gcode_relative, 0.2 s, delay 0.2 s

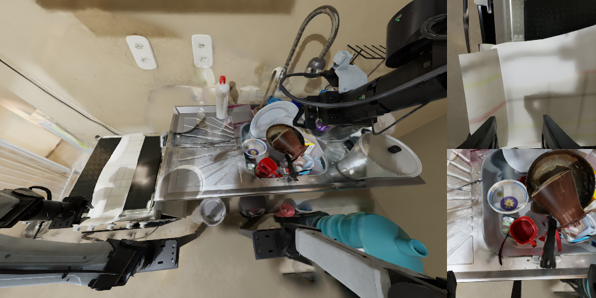R 277 -274 318, 46 1 -89, 0 -100 -1, 98. L 150 530 -49, 4 6 -100, 100 0 4, 35. Camera 62 -10 550, 52 -7 -85, -8 -100 3

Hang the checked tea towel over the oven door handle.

T2 G91 G1 X-0.2 Y-0.5 Z0.3 A-0.3 B0.0 C0.1 S34.4
